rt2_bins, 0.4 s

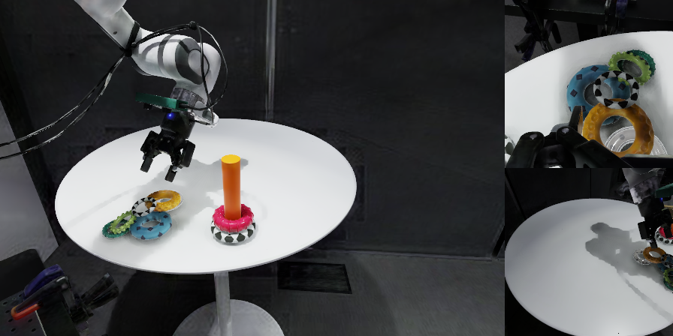R 457 135 107, -65 -16 -74, -19 98 -4, 88. Camera 179 -485 480, 61 63 -48, 72 -70 0

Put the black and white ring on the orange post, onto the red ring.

0 111 122 113 128 128 128 18
